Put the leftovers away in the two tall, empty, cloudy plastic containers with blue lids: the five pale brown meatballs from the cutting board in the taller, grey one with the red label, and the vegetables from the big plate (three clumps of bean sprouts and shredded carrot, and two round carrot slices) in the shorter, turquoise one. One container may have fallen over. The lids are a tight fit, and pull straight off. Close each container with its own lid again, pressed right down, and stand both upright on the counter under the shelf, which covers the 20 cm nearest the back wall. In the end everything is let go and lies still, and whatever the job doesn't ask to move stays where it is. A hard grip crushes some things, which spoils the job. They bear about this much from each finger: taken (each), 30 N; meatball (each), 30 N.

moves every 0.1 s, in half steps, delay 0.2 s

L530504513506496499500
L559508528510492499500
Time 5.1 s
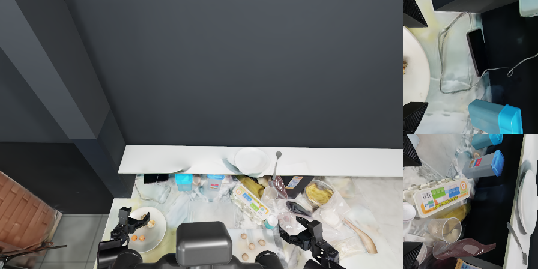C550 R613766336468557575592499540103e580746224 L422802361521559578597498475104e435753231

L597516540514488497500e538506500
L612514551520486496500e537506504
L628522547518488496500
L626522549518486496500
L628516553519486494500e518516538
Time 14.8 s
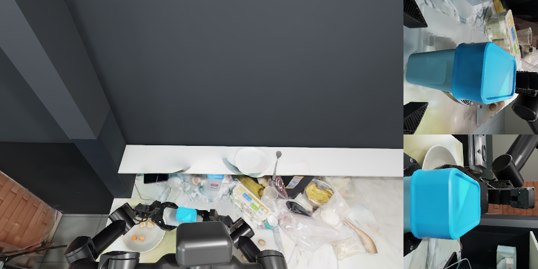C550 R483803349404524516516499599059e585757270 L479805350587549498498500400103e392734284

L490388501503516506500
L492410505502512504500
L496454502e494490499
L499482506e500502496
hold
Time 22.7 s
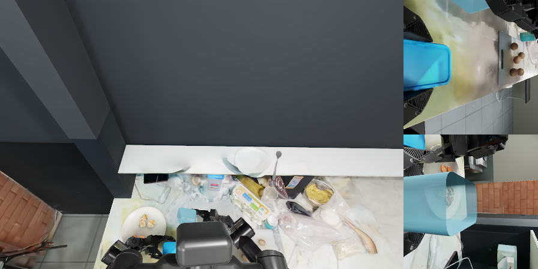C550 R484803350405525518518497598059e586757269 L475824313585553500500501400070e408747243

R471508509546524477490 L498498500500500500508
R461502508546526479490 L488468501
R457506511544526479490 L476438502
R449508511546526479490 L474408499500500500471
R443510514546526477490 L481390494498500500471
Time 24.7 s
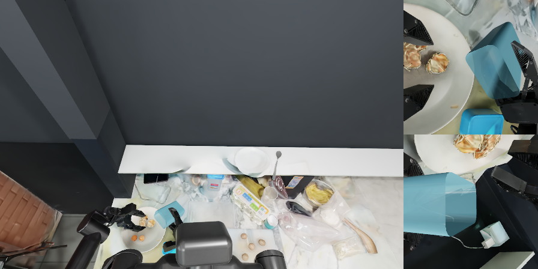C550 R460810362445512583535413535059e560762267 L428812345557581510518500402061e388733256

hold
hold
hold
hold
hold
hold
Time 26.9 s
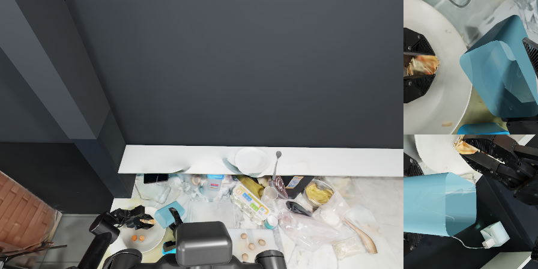C550 R460810362446512583535413535059e561762269 L436824348557581512518501402028e394740260

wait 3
L498468496500496498490
L495434494500494498490
L509414487505472491490
L528408477508450485490
L540416456506444481490
L542414457506442481490
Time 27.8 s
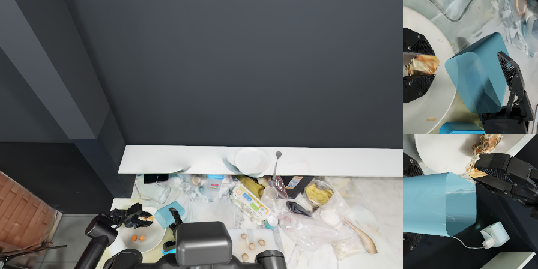C550 R460810362446512583535413535059e561762269 L437810349559577524534503406028e394737251

L554432474508452481490
L549460491507458485490
L545502511503478492490
L545532527502496496490
L536540538
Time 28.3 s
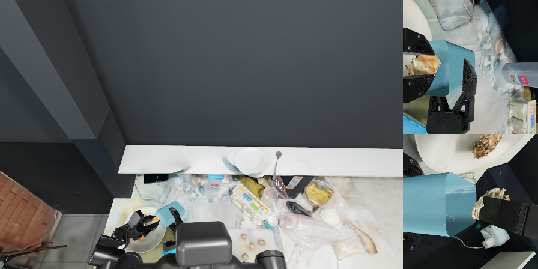C550 R460809362446512583535413535059e561762269 L448795344552568552570501429028e410739227

L534536541
L519518526
L505502512
L499496506
L498498504
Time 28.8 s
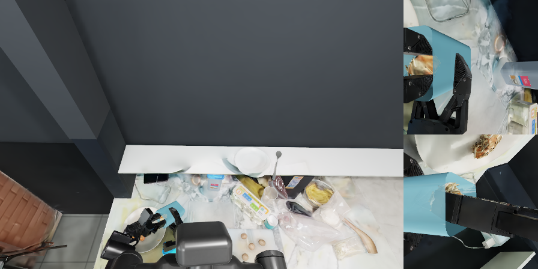C550 R460810362446512583535413535059e561762269 L456803350552567553571500430028e413745233

L498498504
L498498504
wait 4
L498500500500500500514
L498500500500500500512
L498500500500500500510
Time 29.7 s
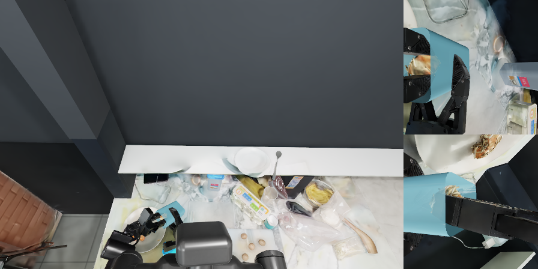C550 R460810362446512583535413535059e561762269 L456803350552567553571501430029e413745233

hold
L482478484
L467458469
L447462451494504505509
L433474439491510509508
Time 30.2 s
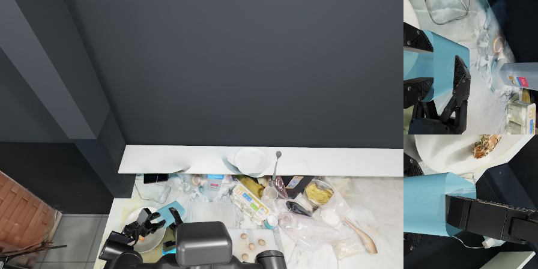C550 R460810362446512583535413535059e561762269 L453800349552566553571501430039e411743231

L417514438486520520506
L409554439481528526500
L405568441479532530500
L408566443479532530500
L427552451482526522500
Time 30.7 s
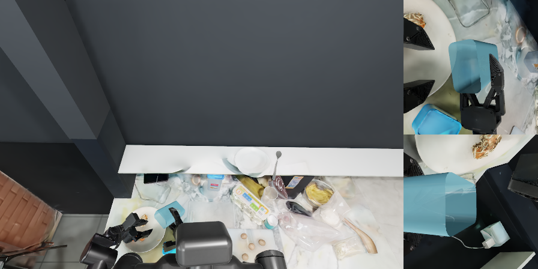C550 R460810362446512583535413535059e561762269 L435802335549579537558503419047e401732228

L444542462486518518500
L470524479491510509500
L495508488
L502502496
L502502496
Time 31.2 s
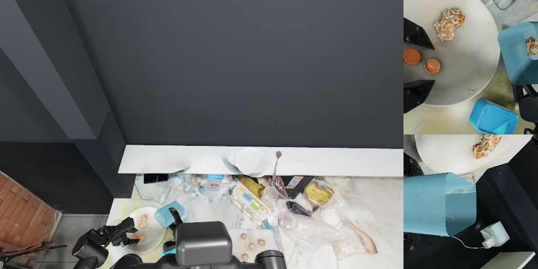C550 R460810362446512583535413535059e561762269 L420812327541589520543501410047e391725233

L502502496
L502502496
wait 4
L510524503
L519546506
L521552512
L520550514
L513540513
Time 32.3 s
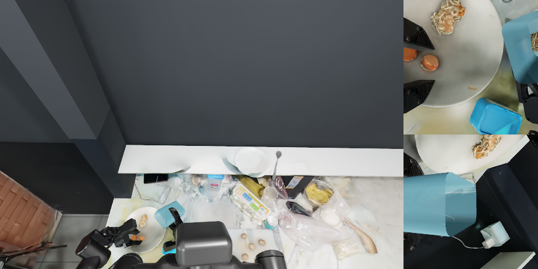C550 R460810362446512583535413535059e561762269 L423818326541589519543500410047e391727235

L509528511
L503512510502500502460
L501502506502500500460
L502502500500500500464
L500504498500498500473
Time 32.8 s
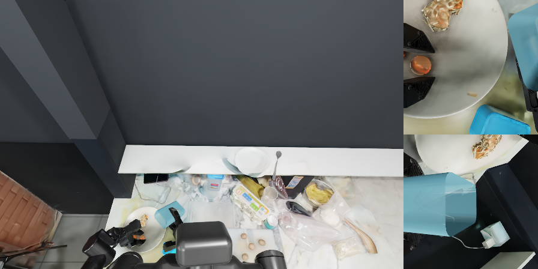C550 R460810362446512583535413535059e561762269 L425825329541589520542501409033e392731238

L500504498500498500473
L498504498500500500473
L498504498
L498504498
L498504496
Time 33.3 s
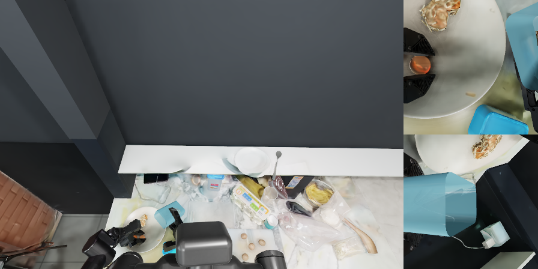C550 R460810362446512583535413535059e561762269 L426825329542589520542501409029e393731238

L498504496
L498504498
L498504498
L498504498
L498504498
L498504496
L498504496
L498504498
L498504498
L498504498
L498470498500496500490
L500436498500494498490
L532408521511484487490
L560402538520472476490
L577400544521468470490
L575400546521466470490
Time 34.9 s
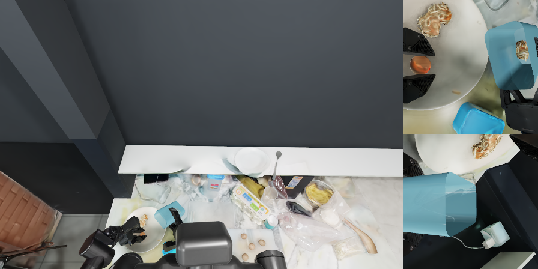C550 R460810362446512583535413535059e561762269 L430812331545585528550501414029e395730233

L574422551520470476490
L572446555518476480490
L561490550511488487490
L547526545504496496490
L537540542
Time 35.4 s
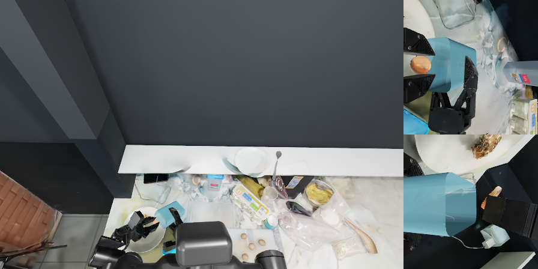C550 R460810362446512583535413535059e561762269 L448795342552568552570500429029e410739226

L536536540
L519518526
L507500513
L501494506
L500496504
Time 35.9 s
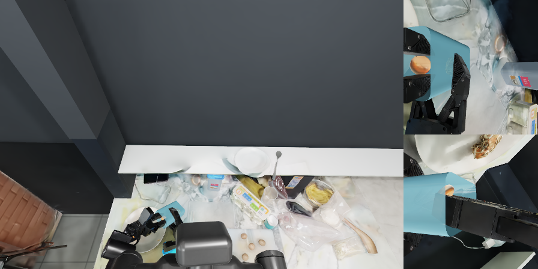C550 R460810362446512583535413535059e561762269 L456803350552568552571500430029e413746233

L500496504
L500496504
L500496504
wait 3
L500498500502500500514
L500498500502500500512
L500500498500500500510
L502498500500502498505
L488478485
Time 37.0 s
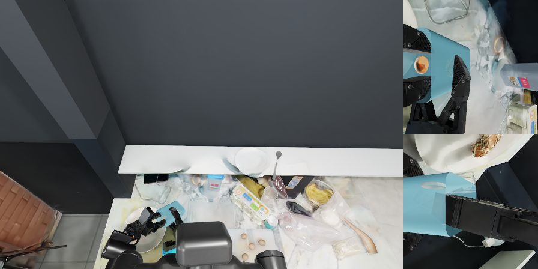C550 R460809362446511583535413535059e561762269 L456803350551567553572501430036e413745233

L473458471
L449456457498502504509
L430466447495502507509
L410506449489502513506
R502496502 L396546450482502520500
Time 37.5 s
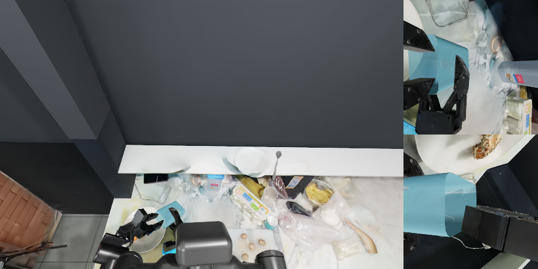C550 R460810362445512583535413536059e561762269 L450794344553567552570500428043e411741228

R502496502 L392562451480504522500
L395560453480506522500
L395560453480504522500
L397556454480504522500
L415546461484504518500
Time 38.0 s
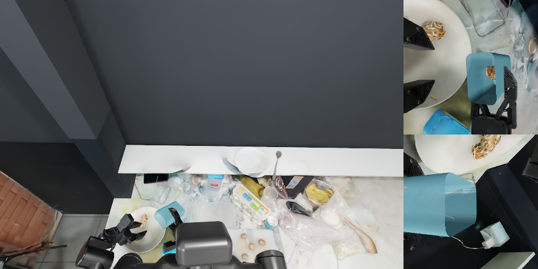C550 R460810362445512583535413536059e561762269 L426803333544581540566501425046e403732225

L433536471487502513500
L460522480493500507500
L481510490
L491504495
L491504495
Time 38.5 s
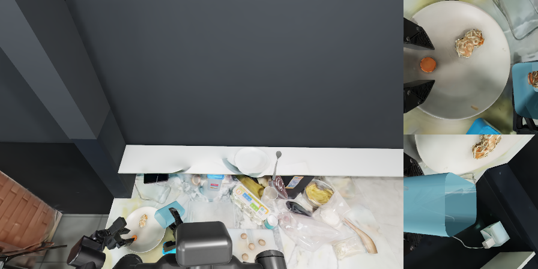C550 R460810362445512583535413536059e561762269 L412811327536588531564501423046e397728227

L491504495
L494504497
L496502498
hold
hold
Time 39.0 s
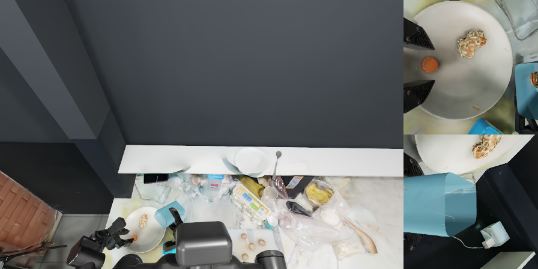C550 R460810362446512583535413535059e561762269 L411812327535589530564501423046e397728227

hold
L504524504
L511548509
L520554514
L518550516500500500500
L514538515
L511528511
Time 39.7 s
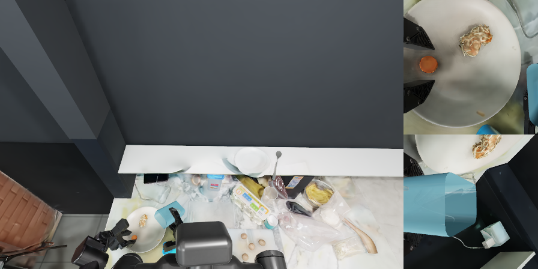C550 R460809362446512583535413535059e561762269 L412821327535589530565500424046e398731229

L505514508500500500460
L503504506500500500460
L500502502500500500464
L502504498500500500474
L502504498500500500474
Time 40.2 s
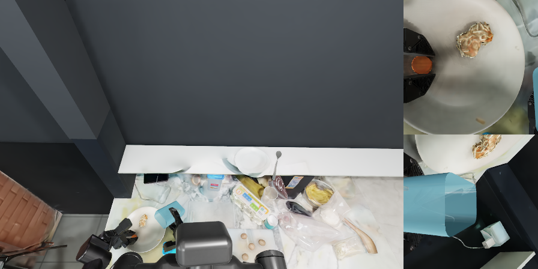C550 R460809362446512583535413535059e561762269 L413825330534589530564501423028e398733232

L502504498500500500474
L502504498
L502504498
L502504498
L502504496
L502504498
L502504498
L502504496
L502504496
L502504498
L502504498
L502504496
L502504496
L502504498
L504472496
L504442496
L540422514509498491490
L573418527516494482490
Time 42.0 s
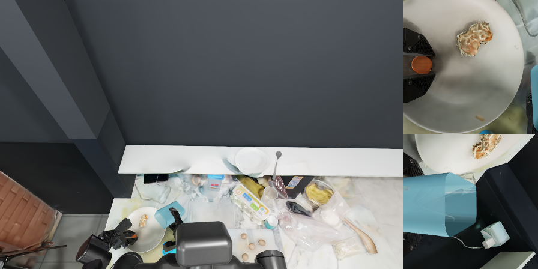C550 R460809362446512583535413535059e561762269 L414822329534589529565500424028e399733231

L592420531520494478490
L592420535520492480490
L594422534520492480490
L598418538522494478490
L587448541516494482490
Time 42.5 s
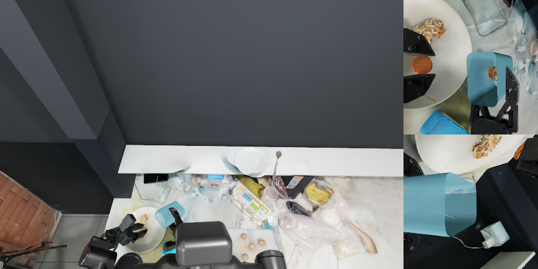C550 R460809362446512583535413535059e561762269 L433802336545578543569501427028e406735225

L575478544513496487490
L561510544507500493490
L547532541
L538536538
L534534537
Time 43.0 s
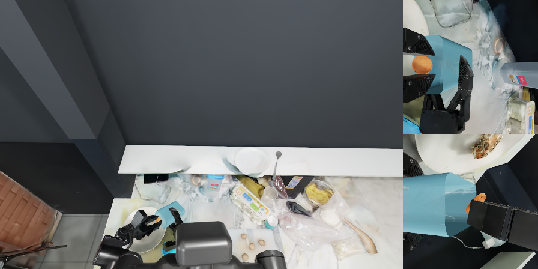C550 R460809362446512583535413535059e561762269 L451797345551568552571500430028e413742227

L521516524
L509500511
L501496506
L500496504
L500496504
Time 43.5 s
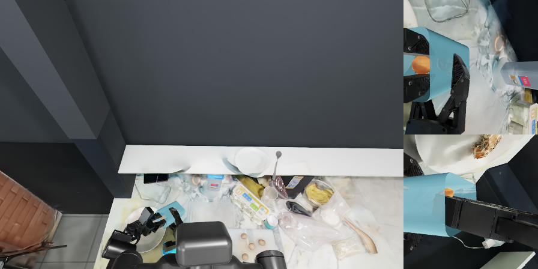C550 R460809362446512583535413535059e561762269 L456802350552568552571500429028e414747233

L502496504
L500496502
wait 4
L500500500500500500514
L500500500500500500512
L500500500500500500510
R498504498
R498504498 L486478485
R498504498 L473458471
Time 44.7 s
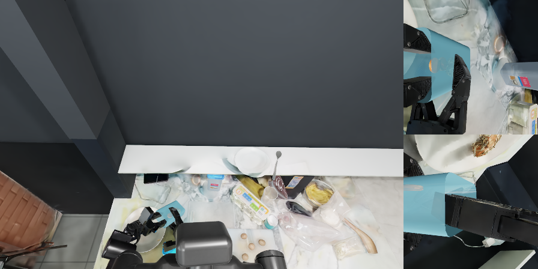C550 R460809362446511583535413535059e561762269 L456803350552568552571500430036e414746233

L446460467498492502523
L426474467494484503522
L415518491489472507516
L407558514483462510506
L410566527483460510500
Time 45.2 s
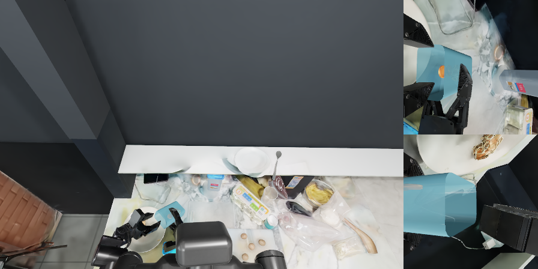C550 R460810362446512583535413536059e561762269 L444795345546569555576500435056e414743227

L413564533485462510500
L433550529489470507500
L450538523490476505500
L475520515494488503500
L495506507
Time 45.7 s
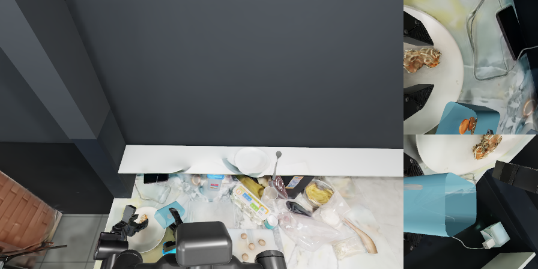C550 R460810362446512583535413536059e561762269 L423810351522580556593501463060e418749234

hold
L498506496
L498506496
L498504496
hold
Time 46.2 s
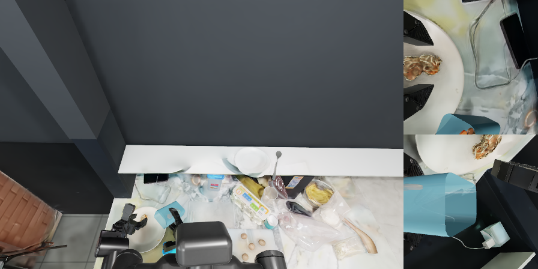C550 R460810362446512583535413536059e561762269 L421811352520581556594501466060e419750236

hold
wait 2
L505520508
L508540517
L510548523
L511548525
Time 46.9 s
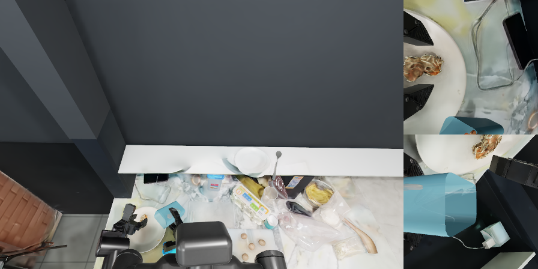C550 R460810362446512583535413535059e561762269 L421815353519581555594501466060e419751237

L508540521
L508532517
L503516512502498500460
L503504506502498498460
L500498502500500500460
